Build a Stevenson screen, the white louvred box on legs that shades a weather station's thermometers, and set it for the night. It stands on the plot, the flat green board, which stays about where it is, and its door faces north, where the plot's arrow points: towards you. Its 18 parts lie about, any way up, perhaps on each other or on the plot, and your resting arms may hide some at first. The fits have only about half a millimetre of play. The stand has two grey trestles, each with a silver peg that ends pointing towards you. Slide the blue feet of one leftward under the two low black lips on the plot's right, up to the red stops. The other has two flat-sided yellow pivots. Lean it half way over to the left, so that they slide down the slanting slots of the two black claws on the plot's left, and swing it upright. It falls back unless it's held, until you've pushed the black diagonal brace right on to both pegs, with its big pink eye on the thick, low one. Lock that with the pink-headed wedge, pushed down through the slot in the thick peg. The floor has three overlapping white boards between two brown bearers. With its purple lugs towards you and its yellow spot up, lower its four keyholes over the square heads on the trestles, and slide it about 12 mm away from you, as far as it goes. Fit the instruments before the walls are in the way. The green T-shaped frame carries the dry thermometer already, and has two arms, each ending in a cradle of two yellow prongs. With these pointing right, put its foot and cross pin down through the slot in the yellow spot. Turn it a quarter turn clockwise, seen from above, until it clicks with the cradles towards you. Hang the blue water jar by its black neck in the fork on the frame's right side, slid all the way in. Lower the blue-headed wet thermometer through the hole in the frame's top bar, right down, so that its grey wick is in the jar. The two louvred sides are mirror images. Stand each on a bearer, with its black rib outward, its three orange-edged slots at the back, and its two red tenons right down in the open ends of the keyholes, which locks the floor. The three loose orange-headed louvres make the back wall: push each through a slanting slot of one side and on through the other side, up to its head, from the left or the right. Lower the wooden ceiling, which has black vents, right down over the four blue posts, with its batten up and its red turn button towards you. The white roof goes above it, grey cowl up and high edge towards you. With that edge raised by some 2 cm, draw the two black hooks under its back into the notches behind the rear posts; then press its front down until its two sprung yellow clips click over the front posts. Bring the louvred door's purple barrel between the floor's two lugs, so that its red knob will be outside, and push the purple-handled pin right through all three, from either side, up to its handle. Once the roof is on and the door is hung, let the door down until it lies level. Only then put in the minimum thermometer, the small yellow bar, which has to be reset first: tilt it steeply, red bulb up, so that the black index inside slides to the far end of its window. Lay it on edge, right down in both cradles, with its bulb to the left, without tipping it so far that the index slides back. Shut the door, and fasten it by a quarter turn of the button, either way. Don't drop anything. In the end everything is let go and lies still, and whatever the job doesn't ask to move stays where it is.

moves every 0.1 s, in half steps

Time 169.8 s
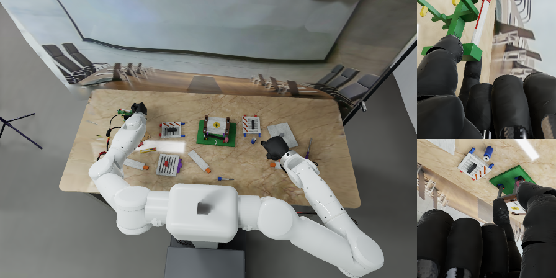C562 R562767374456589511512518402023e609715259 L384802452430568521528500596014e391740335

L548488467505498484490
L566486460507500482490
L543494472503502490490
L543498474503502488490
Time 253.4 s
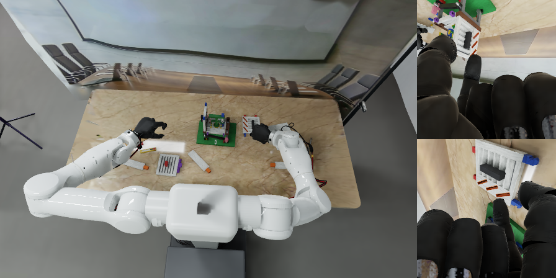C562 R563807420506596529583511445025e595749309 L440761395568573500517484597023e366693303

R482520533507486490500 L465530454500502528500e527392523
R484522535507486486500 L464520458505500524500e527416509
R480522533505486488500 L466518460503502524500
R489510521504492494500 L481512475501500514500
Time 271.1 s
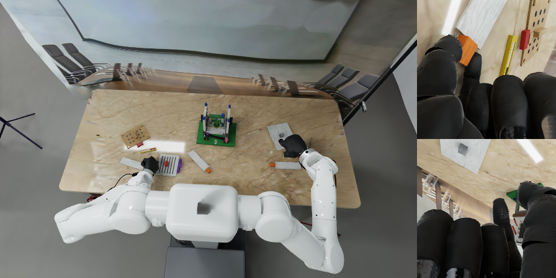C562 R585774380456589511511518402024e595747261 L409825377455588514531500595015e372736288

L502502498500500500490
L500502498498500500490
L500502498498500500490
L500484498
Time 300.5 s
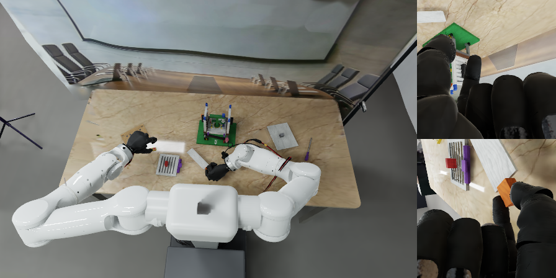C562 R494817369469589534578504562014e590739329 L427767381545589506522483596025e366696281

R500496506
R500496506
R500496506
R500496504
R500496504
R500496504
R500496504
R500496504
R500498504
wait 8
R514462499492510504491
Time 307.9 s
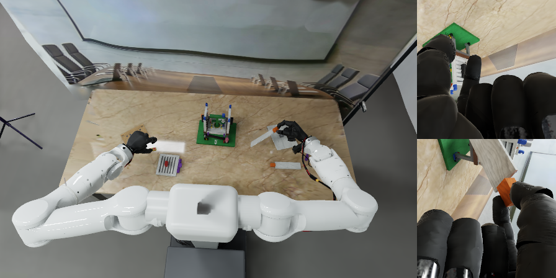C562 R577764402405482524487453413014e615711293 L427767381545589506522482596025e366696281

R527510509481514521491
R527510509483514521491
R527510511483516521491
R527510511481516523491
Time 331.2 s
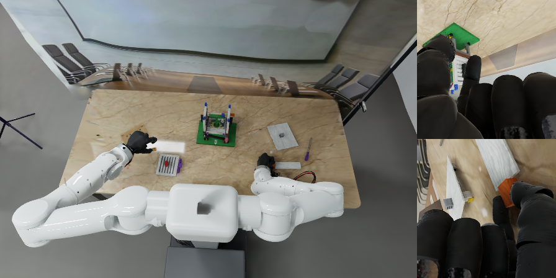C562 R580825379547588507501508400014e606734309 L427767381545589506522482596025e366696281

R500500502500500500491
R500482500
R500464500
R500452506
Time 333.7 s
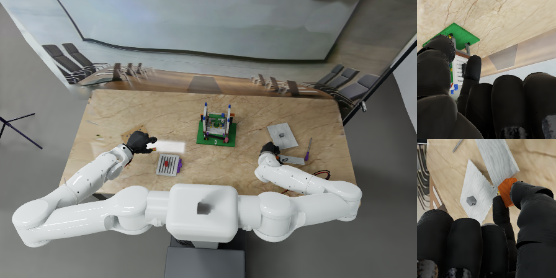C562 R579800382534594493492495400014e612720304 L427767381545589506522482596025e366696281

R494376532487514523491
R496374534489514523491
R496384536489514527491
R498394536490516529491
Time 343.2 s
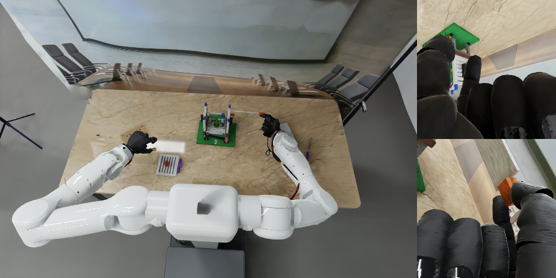C562 R565779433459457581495413452014e599746304 L427767381545589506522482596025e366696281

hold
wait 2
R502496498502498498491
R504490496
R506492498
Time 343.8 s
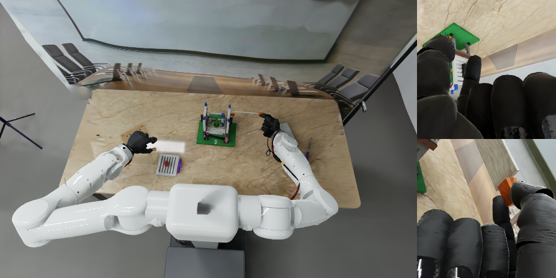C562 R564779432458457580496413451014e600746304 L427767381545589506522482596025e366696281

R500496500
R494498502
R490500503
R488500503
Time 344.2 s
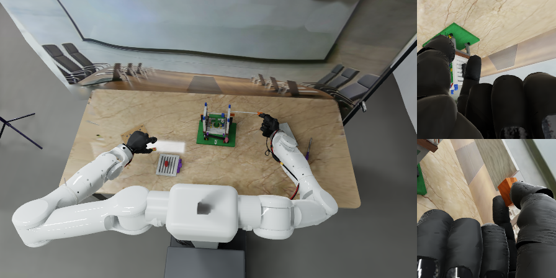C562 R563779432458457580496413451014e599746304 L427767381545589506522482596025e366696281

R488498503
R488496503
R486498503
R486498503
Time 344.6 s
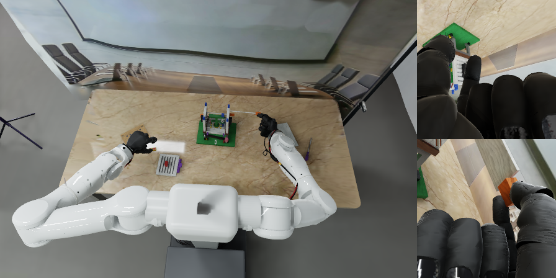C562 R560779433458457580496413451014e599747304 L427767381545589506522482596025e366696281

R486498503
R486496503
R486496503
R486496503
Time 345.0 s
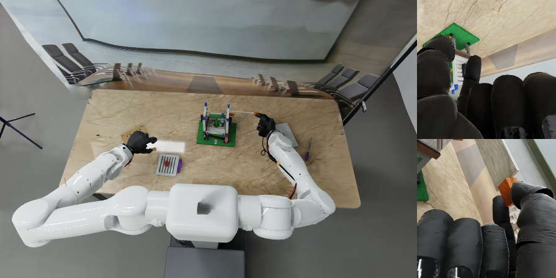C562 R558779433458458580495413452014e598747305 L427767381545589506522482596025e366696281

R484498503
R484498503
R488496505
R490496505
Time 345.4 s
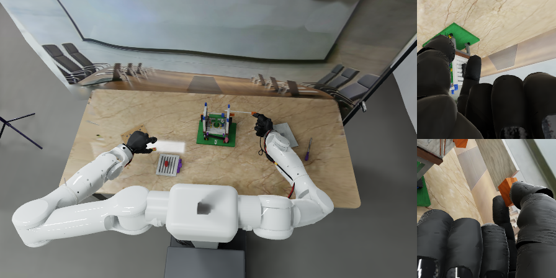C562 R555779433458457580496413452014e597748305 L427767381545589506522482596025e366696281

R488496505
R486496503
R488496503
R490496505
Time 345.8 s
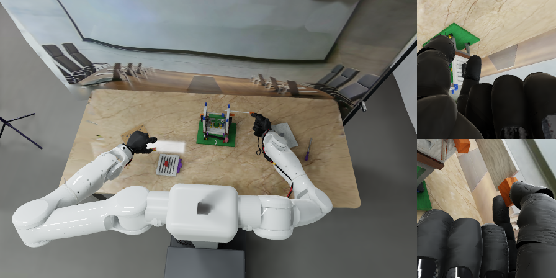C562 R552779433458458580496413452014e596749306 L427767381545589506522482596025e366696281

R488496505
R488496503
R488496503
R488498505
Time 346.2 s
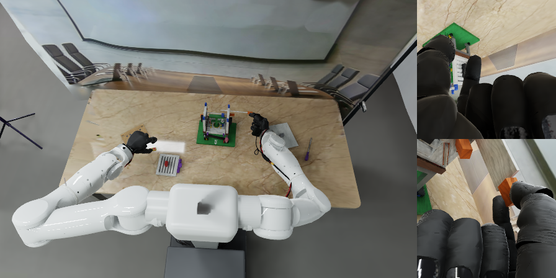C562 R550779434458457580496413452014e595750307 L427767381545589506522482596025e366696281

R488498505
R488498503
R488496503
R488496503
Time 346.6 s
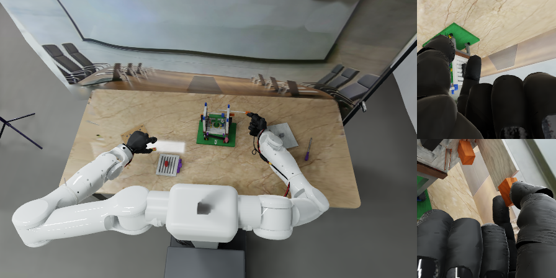C562 R547779434458457580496413452014e594751307 L427767381545589506522482596025e366696281

R488498505
R488498505
R488498505
R490498503
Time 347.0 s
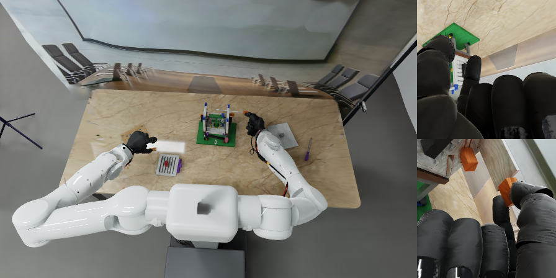C562 R544779434458457580496413451014e593752308 L427767381545589506522482596025e366696281

R488496503
R488496503
R488498505
R488498505
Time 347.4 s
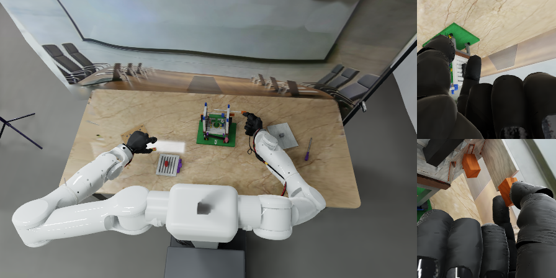C562 R542779435458457580496413451014e592752309 L427767381545589506522482596025e366696281

R490498503
R490498503
R488498503
R486498503
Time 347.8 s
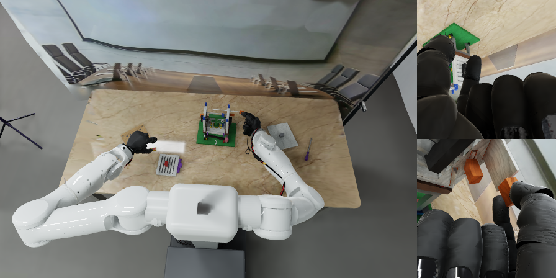C562 R539779435458457580496413451014e591753310 L427767381545589506522482596025e366696281

R486498505
R486498505
R492498502
hold
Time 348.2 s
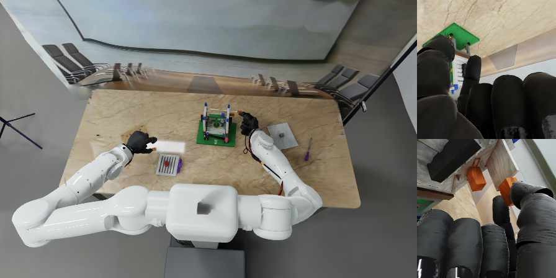C562 R537779435458457580496413451014e590754310 L427767381545589506522482596025e366696281

hold
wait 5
R500500502500496500491
R496500502498494500491
R494500502
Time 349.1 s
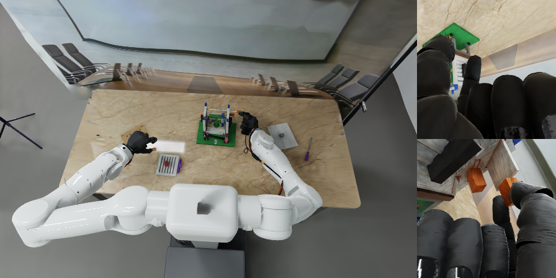C562 R536779436456458579496413452014e590754311 L427767381545589506522482596026e366696281

R490500501
R488502501
R486502501
R484500501
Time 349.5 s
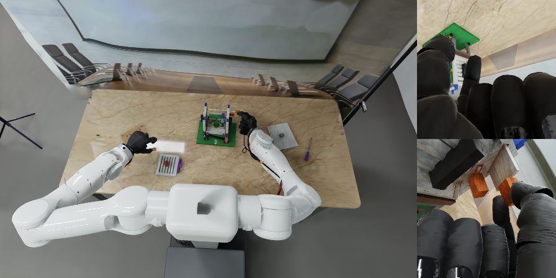C562 R534779436456458579497412452014e589754312 L427767381545589506522482596026e366696281

R488500501
R488502501
R488502501
R486502501
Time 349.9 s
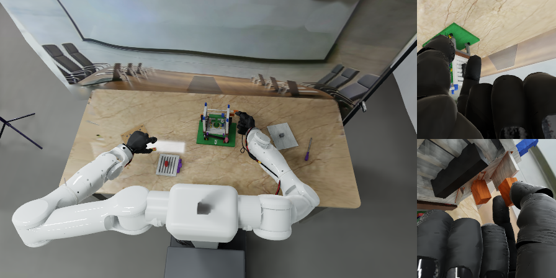C562 R532779436456458579497412452014e588755312 L427767381545589506522482596026e366696281

R486502501
R490502501
R490502501
R486502501
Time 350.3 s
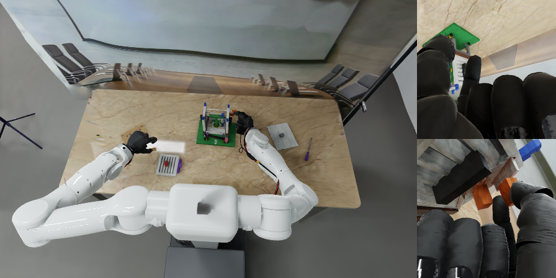C562 R530779436456458580496413452014e587755313 L427767381545589506522482596026e366696281

R486502501
R500500500
R500500500500500500491
hold
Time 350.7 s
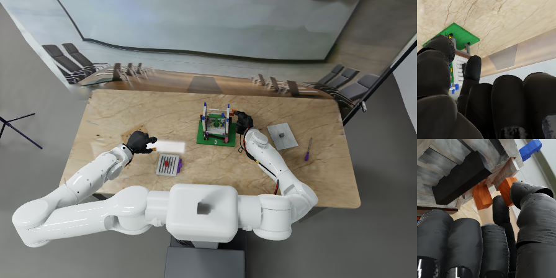C562 R530779437457458580496413452014e586755313 L427767381545589506522482596026e366696281

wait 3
R498502496500500500514
R498502494
R498502492500500500509
R497504490
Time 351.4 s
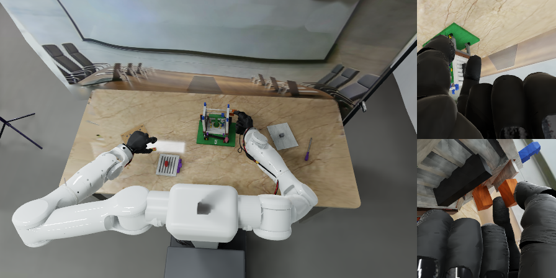C562 R530778436457458580495413451019e586755313 L427767381545589506522482596026e366696281

R498504492
R498504494
R498504496
R498504496
R498504496
R498504496
R498504496
R500504496
R500504496
R498504498
R498504498
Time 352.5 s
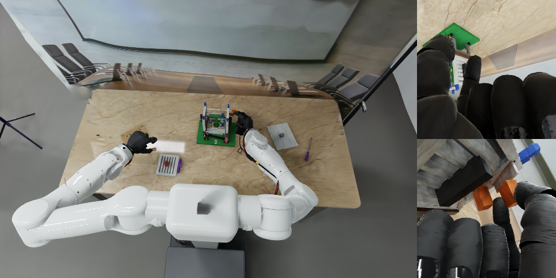C562 R529778435457458580495413451020e587755312 L427767381545589506522482596026e366696281

R520506493500496498500
R538506490502494496500
R538506492
R526496503505490488495
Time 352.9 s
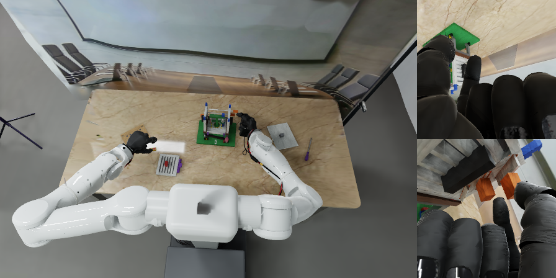C562 R533780433451458577495414450020e590753311 L427767381545589506522482596026e366696281

R516490507511478479495
R521486513515476475494
R521486513515476475500
R521488511515476475500
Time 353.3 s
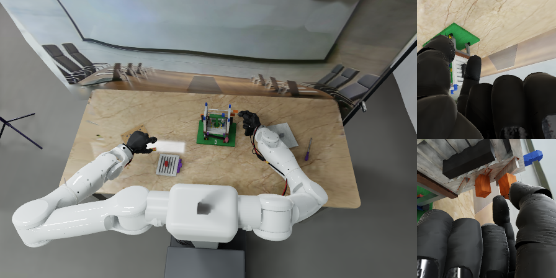C562 R535778434431461561492420441013e594748313 L427767381545589506522482596026e366696281

R521486513515476475500
R519486513513478475495
R519484513513478475495
R509488512509486483496
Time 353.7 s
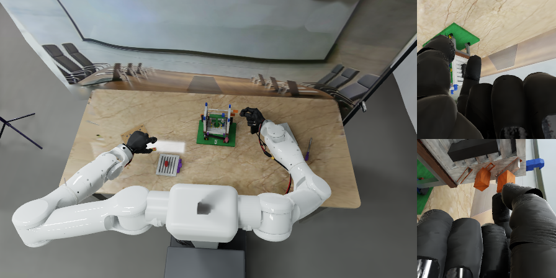C562 R537776435416470545490427433001e595743317 L427767381545589506522482596026e366696281

R501490512508494492500
R492492508506494494500
R492492508504496496500
R500492506
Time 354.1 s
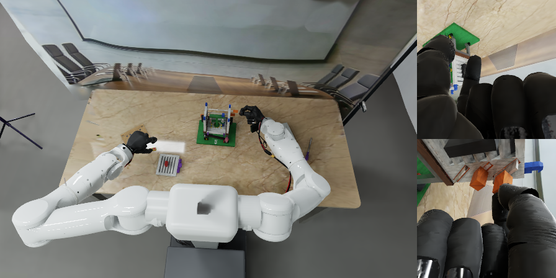C562 R535775436413472541490429430000e595743319 L427767381545589506522482596026e366696281

R502496504
R504496504
R504496504
R504496504
R504496504
R504496504
R502498502
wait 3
R498500502502500502500
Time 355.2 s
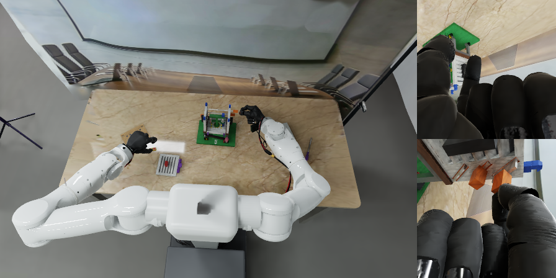C562 R535775436413472541490429430000e595742320 L427767381545589506522482596026e366696281

R494502504502500504500
R490504503
R488504501
R488502501
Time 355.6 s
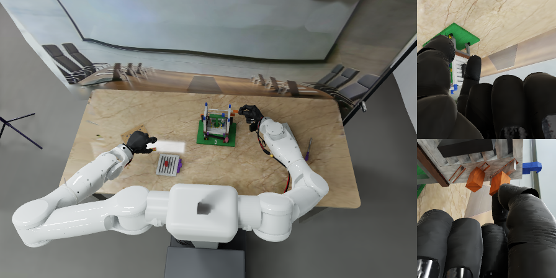C562 R534775437414470541491430429000e594743320 L427767381545589506522482596026e366696281

R488502501
R486502499
R486502499
R486502499
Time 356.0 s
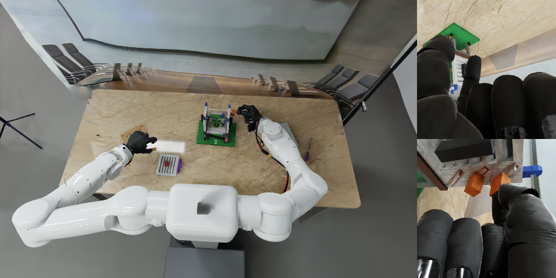C562 R532775437414470541491430429000e593744321 L427767381545589506522482596026e366696281

R486502501
R490502501
R494502500
hold
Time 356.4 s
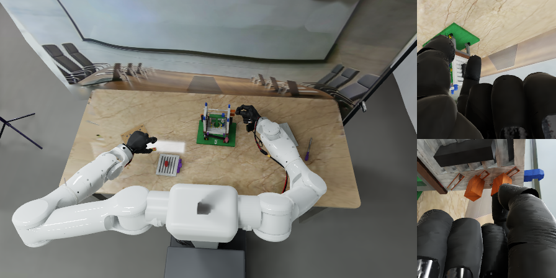C562 R530775437414470541491430429000e592744321 L427767381545589506522482596026e366696281

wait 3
R498500500
R496500500
R494500500
R492500500
R494500500
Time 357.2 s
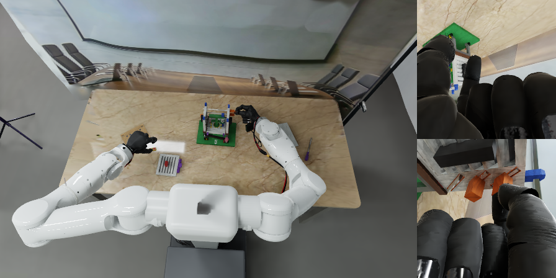C562 R529775438414470541491430429000e592744321 L427767381545589506522482596026e366696281

R498498498
hold
hold
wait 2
R520500495498500504514 L483520517505508512500
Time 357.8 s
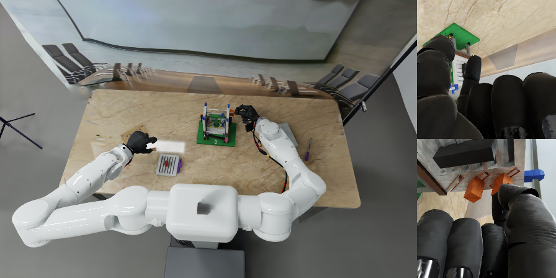C562 R529775437414470540491430429001e592744321 L427768381544590506523482596026e366696282

R540500492494500506505 L468540532509516522500
R538502494496502504500 L475530527507512516500
R522498491489504511505 L475532527507512516500
R509496481481502519507 L470540536511516521500
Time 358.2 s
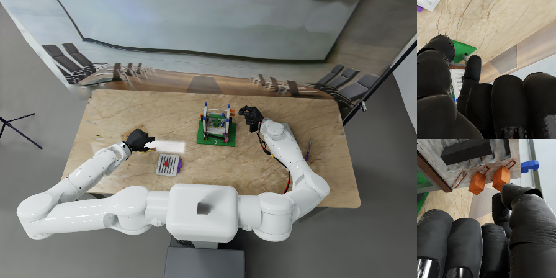C562 R534775435417467544496425435002e595743319 L421775387531595508536480591026e365699288

R507496486487502513500 L475532527507510514500
R507498486485502515506 L477534525507512514500
R507496482479504521506 L468544534511516521500
R507496486487502515500 L475536525507510516500
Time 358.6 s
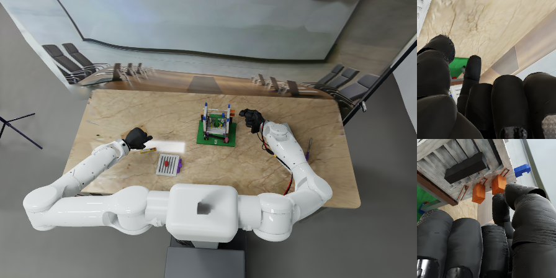C562 R535774432422462549505417444006e596743316 L415782393519597513547479586026e364703295

R507496486487502515500 L477536523505510516500
R507496482479504521500 L470544532509516522500
R507498486485502515500 L475534525507512514500
R507496486485502515507 L477536525505512514500
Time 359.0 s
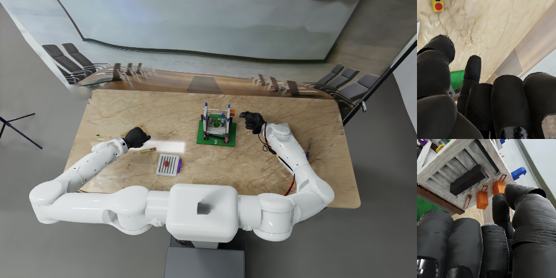C562 R536773429427459555514412454008e598743314 L409788399509598517557481580026e365706300

R507494482479504521507 L470544532509516522500
R507496486487502513500 L477534525507510516500
R507498486485502513505 L475536525507510516500
R507494482479504521505 L468544534511516521500
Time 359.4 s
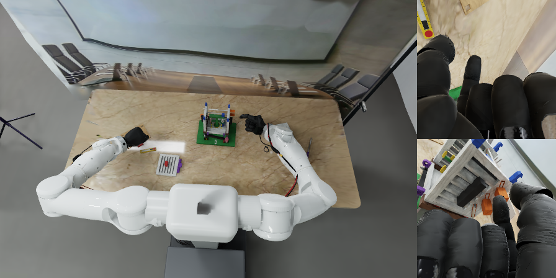C562 R537772426434458562525410466015e599743311 L403796405497597524567484572026e366710307

R507498488487502515500 L475536525507510516500
R507498486485502515505 L477536525505510516500
R509494481479504521505 L470544532509516522500
R507498486487502513500 L477534525507512514500
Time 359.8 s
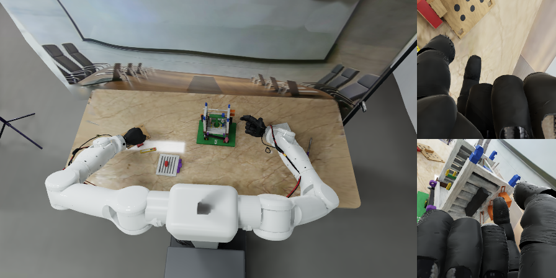C562 R538771422440458568536410476019e600743308 L398803411487594530575490565026e368714313

R507500488487502513500 L479532523507510514500
R507496486483504517500 L475536527509512518500
R507498486485502515500 L477536523507512516500
R504500492492500506500 L489522513502506508500
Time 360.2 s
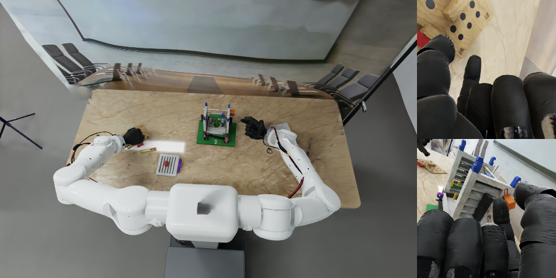C562 R539770420445459573545412485020e601742306 L393809415480591537581494558026e371718319

R506500494492502506508 L491518511502504508500
R506498494490502509508 L489520513502506508500
R506500494492502506500 L489520511502506508500
R504498494494502506500 L491516511502506508500
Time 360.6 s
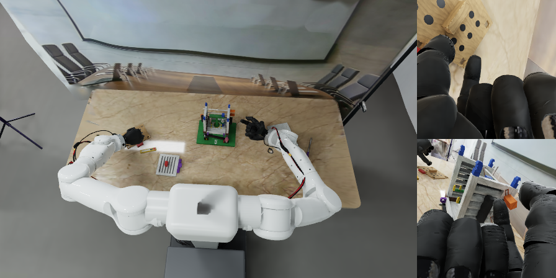C562 R539769419448460575550414489027e602742306 L391812418476589539583498555026e373720322

R504500494494502504500 L494514506502504506500
R504500496496502504500 L494512508502504504500
R504500496496500504500 L494514506502504504500
R504500496494500504500 L492514506502504506500
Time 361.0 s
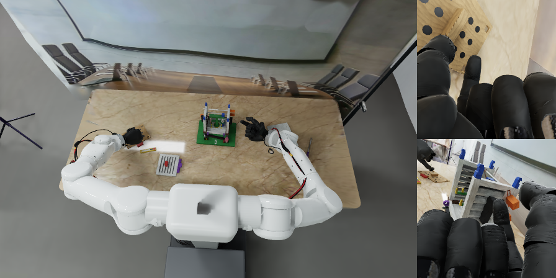C562 R539769417449461577552415492027e602742305 L389814420474587542585500553026e374722324

R504498498496502504500 L496512504
R504500500 L498506502
hold
R504502500
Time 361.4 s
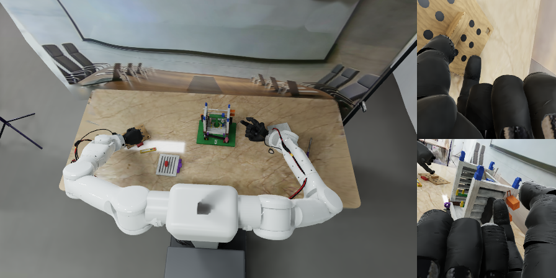C562 R539769417450462578553416493027e602742304 L388815420474587542585500552026e376723325

R504502500
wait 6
L497524514
L492548529502500502500
L491548525
L493536516
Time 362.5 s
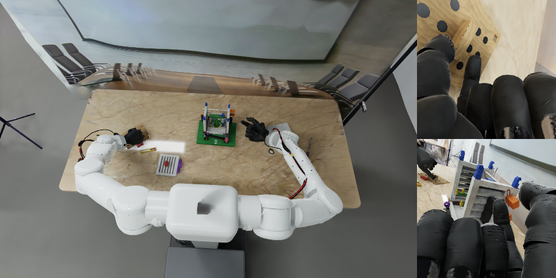C562 R540769417450462578553416492027e602742304 L387822424473586543586501552026e381729330

L494520508500500500494
L500514502500500500494
L504512498500498500492
L502512494498498500494
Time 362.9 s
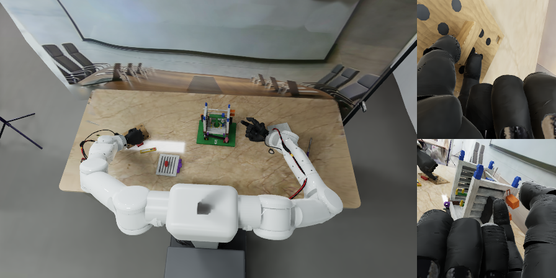C562 R540769417450462578553416492027e602742304 L387824425474586544586500552018e383731332

L500510492498500502485
L500510494498500502487
L500508494498500500494
L500508494498500500494
